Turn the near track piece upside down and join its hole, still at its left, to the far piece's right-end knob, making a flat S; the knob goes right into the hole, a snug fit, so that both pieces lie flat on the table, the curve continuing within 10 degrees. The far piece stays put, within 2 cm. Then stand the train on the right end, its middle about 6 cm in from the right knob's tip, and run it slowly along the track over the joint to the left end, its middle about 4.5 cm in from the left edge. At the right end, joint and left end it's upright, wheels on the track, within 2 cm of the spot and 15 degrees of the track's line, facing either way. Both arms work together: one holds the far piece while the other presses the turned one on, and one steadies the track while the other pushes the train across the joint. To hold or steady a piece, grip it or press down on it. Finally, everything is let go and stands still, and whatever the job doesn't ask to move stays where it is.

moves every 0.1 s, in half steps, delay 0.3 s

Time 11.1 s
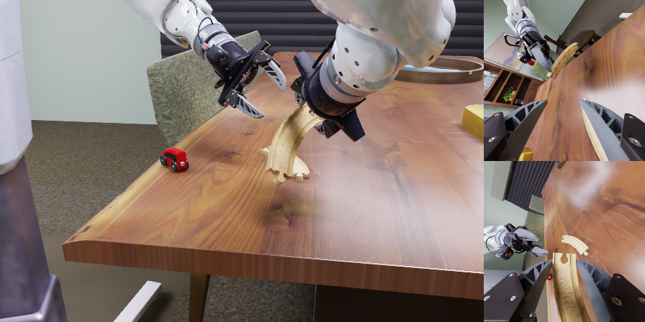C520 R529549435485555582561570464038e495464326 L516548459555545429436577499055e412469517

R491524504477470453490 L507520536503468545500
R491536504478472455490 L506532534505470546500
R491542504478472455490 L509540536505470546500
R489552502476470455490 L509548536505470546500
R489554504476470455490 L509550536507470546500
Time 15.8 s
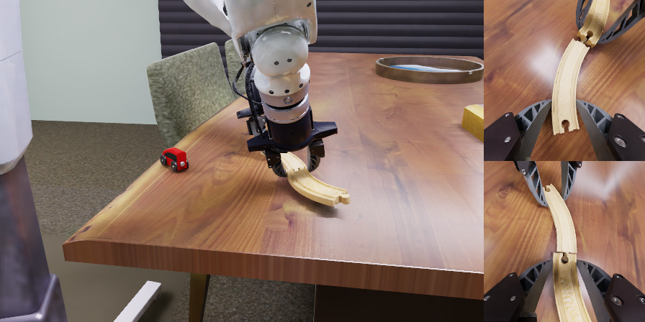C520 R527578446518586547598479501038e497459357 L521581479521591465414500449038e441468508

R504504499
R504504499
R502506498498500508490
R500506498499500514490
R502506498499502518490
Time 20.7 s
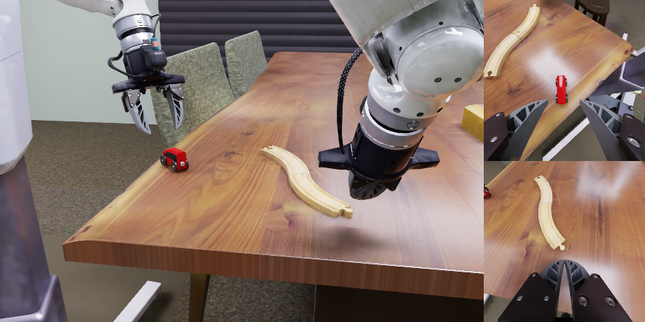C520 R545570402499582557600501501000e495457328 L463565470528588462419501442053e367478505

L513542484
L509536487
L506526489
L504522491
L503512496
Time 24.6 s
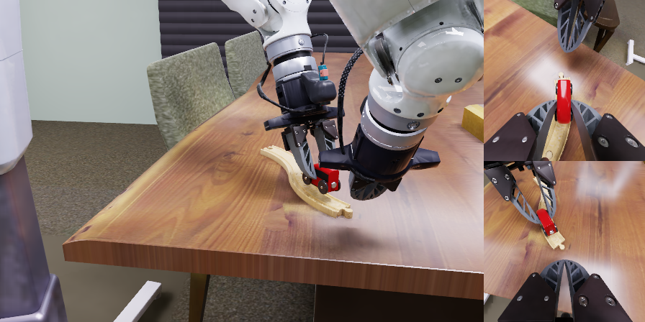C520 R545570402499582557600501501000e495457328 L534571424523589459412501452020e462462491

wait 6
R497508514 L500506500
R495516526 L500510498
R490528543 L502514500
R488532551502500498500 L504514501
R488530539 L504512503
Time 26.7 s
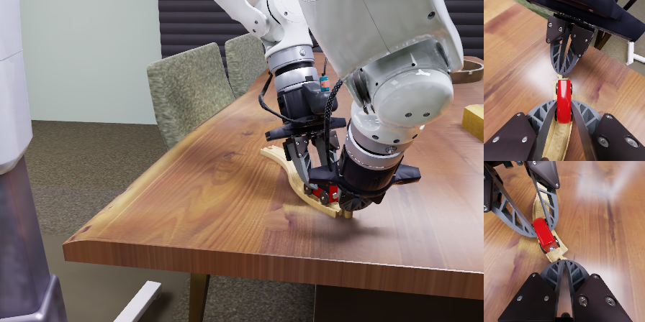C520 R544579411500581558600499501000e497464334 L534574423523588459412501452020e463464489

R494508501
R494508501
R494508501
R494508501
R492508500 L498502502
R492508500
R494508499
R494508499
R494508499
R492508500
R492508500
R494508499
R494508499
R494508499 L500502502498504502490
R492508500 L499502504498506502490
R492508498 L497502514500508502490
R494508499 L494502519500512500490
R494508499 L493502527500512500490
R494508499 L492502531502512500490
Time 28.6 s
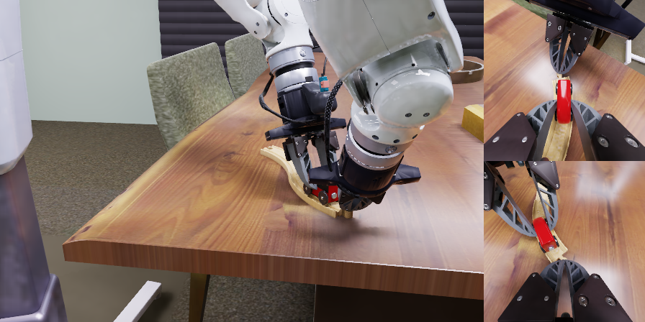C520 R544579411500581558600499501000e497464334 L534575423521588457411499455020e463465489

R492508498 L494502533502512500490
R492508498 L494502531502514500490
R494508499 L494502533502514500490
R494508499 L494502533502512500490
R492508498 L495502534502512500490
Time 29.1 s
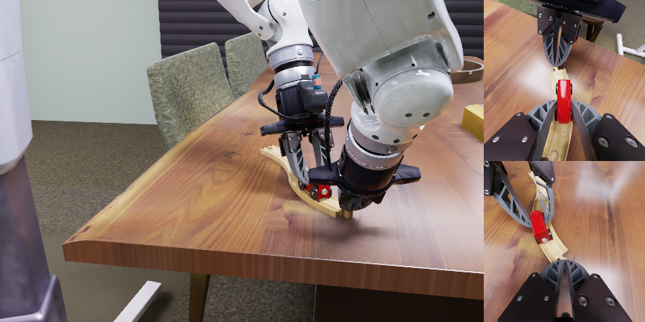C520 R544579411500581558600499501000e497464334 L532575428516588455406499466020e462464490

R492508498 L495502534502514500490
R494508499 L495502534502514500490
R494508499 L496502532500512500490
R492508498 L496502532500512500490
R492508498 L497502534502514500490
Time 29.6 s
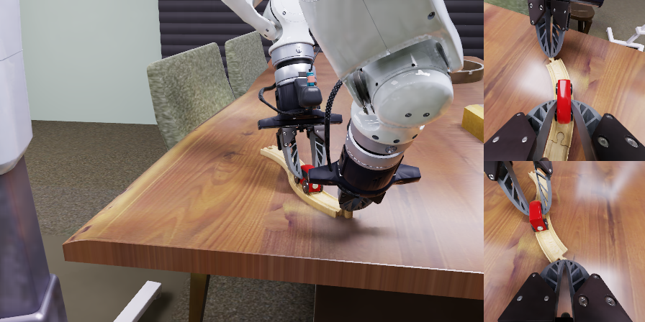C520 R544579411500581558600499501000e497464334 L530575434510588453402500479020e462464491

R492508498 L497504534502514500490
R492508498 L498504530502514500490
R492508498 L498502530502510500490
R492508498 L500502533502508500490
R492508498 L499504536502506500490
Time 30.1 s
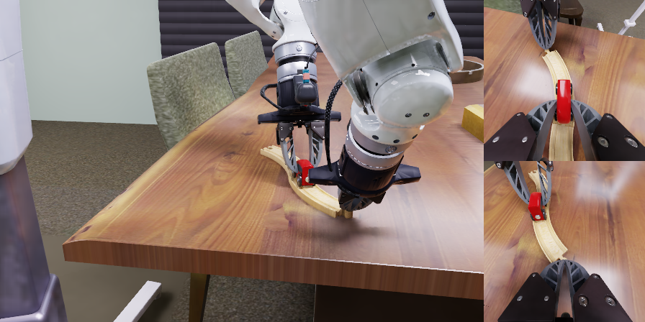C520 R544579411500581558600499501000e497464334 L529575441504588452400500491020e462465491

R492508498 L499504536502506500490
R492508498 L497504534
R494508499 L497504536
R494508499 L497506538
R494508499 L497504538502496500490
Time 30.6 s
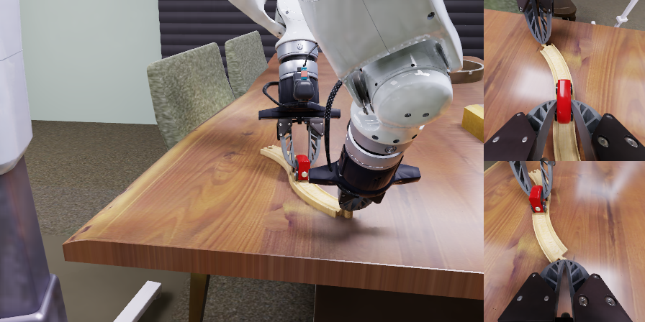C520 R544579411500581558600499501000e497464334 L529575446501587451400500498020e462466490

R492508498 L497504538502494500490
R492508498 L497504538504494501490
R494508497 L495504536504492503490
R494508497 L495504538502490502490
R493508497 L493504537502488500490
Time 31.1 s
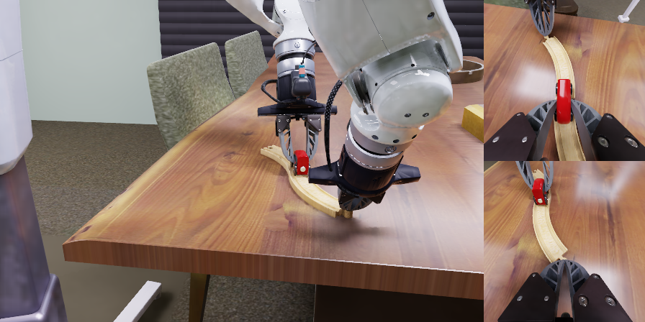C520 R544579411500581558600499501000e497464334 L529575453503587451400500495020e460467493

R493508497 L493504535502486500490
R494508497 L491504537502486502490
R493508497 L491504537502486502490
R494508497 L491504535502486500490
R494508497 L489504535502486500490
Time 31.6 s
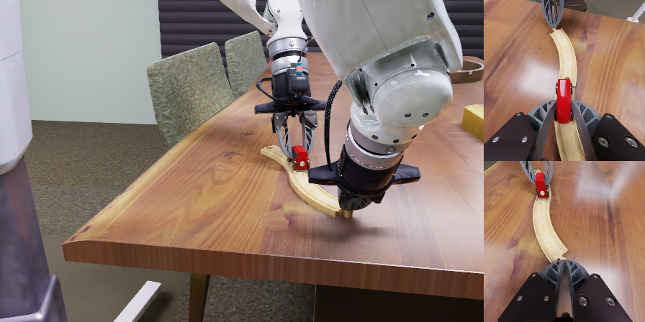C520 R544579411500581558600499501000e497464334 L528575460508587452401500485020e457466496

R494508497 L487504534502486502490
R493508497 L487504534502486502490
R493508497 L488504532502486502490
R494508497 L488502532502486502490
R493508497 L488502532502486500490
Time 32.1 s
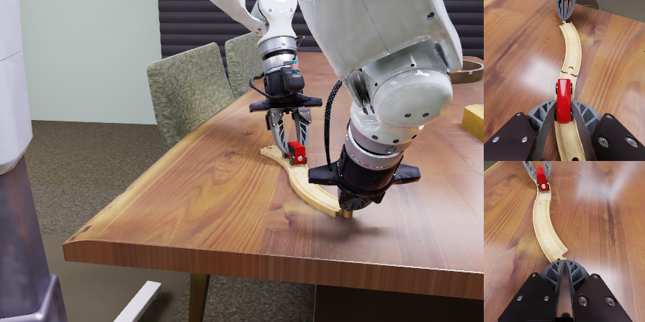C520 R544579411500581558600499501000e497464334 L527575466514587453404500472020e452465501

R494508497 L488502532502486500490
R494508497 L486502532502486500490
R494508497 L486502532502486502490
R493508497 L486502528502488502490
R493508497 L490502522502490500490
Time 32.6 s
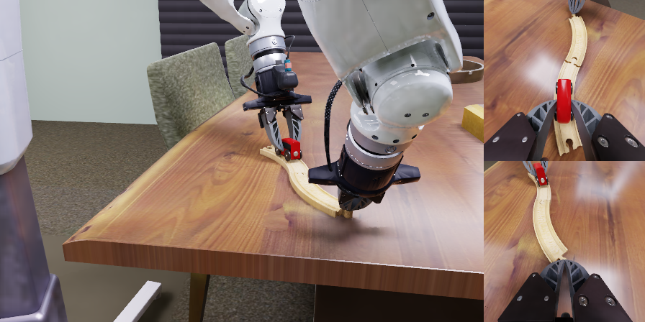C520 R544579411500581558600499501000e497464334 L525575472519588456408500460020e446464505

R494508497 L490502518500492500490
R494508497 L491502517
R494508497 L493502513
R493508497 L496502509
R493508497 L497502507
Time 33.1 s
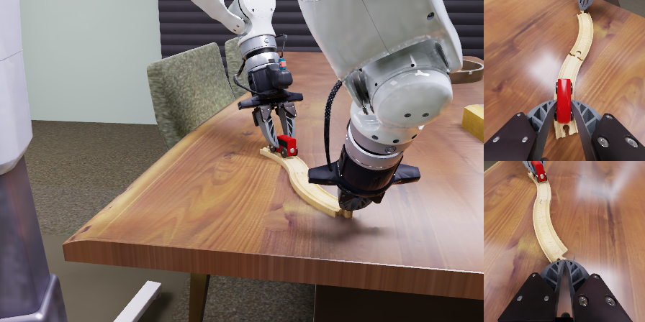C520 R544579411500581558600499501000e497464334 L523575477523588458412500452020e442463508

R494508497 L497502507
R494508497 L498502508
R494508497 L499502506
R493508497 L499502506
R493508497 L499502506
R496500497498500502514 L499500504502500500526
R498492500500500500505 L500500502500500500526
R496480497500500500507 L500498498500500500521
R501468496 L503494496
R505456487500500500528 L502486498
R502452478500500500524 L499476504
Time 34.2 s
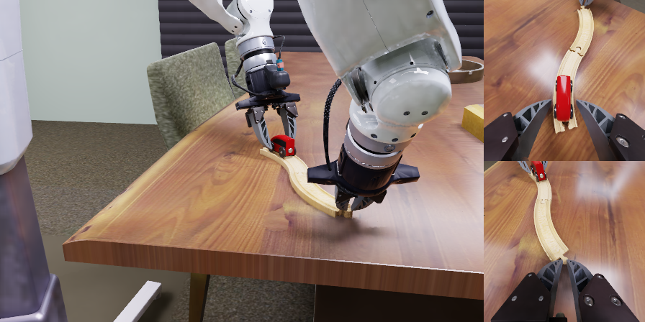C520 R543578411500582558600500501006e497463333 L521576478522588459413499452043e441463508

R503450474500500498540 L496456511498500500508
R501452474500500498528 L493440515498500500508
R501464482500500500525 L497436514498500498517
R502476488500500500512 L498438508498500498513
R501488496500500500506 L499454504498500498512
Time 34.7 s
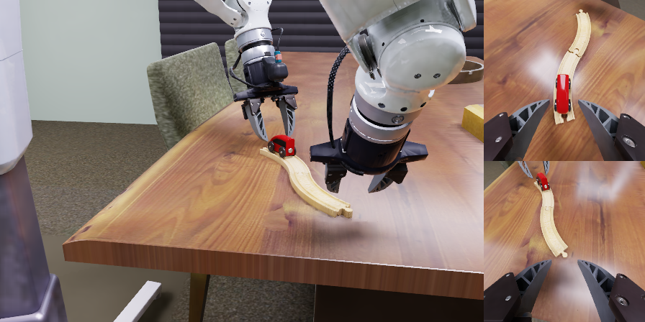C520 R543568406500582558600499501051e495456329 L520571481522588459413499451050e438461509

R500494498 L502468500498500498506
L500484498
L503490494
L501494494
L503494494
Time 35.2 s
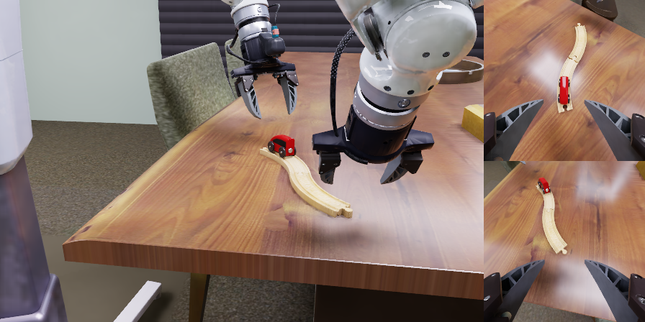C520 R543564404500582557600500500068e494453326 L519560483523588459413499451069e433457511

L503494496
L503494496
L503496496
L503498496
L502498498
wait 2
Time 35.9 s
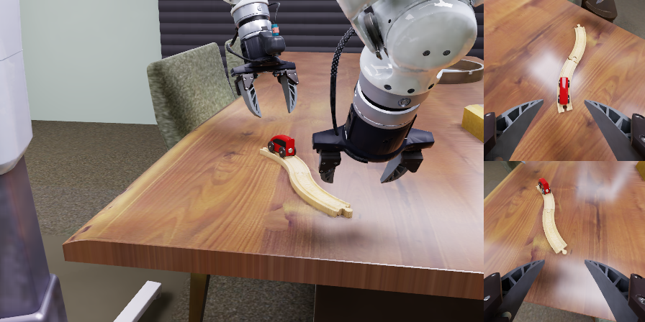C520 R543564404500582558600499501068e494452326 L519560483523588458413499451069e432457512

hold
hold
hold
hold
hold
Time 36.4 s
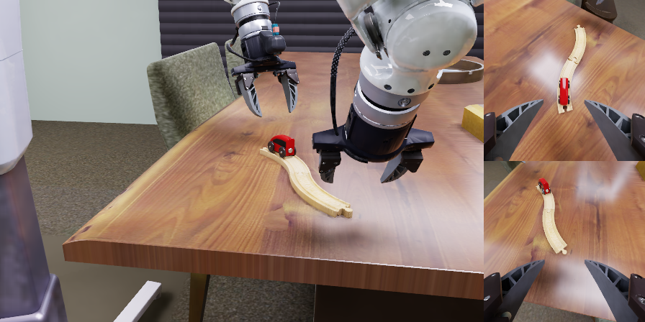C520 R543564404500582558600499501068e494452326 L519559483523588458413499451069e432457512

hold
hold
hold
hold
hold
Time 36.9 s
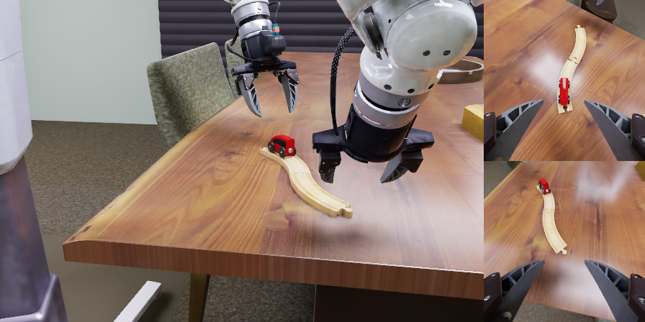C520 R543564404500582558600499501068e494452326 L519559483523588458413499451069e433457512

done
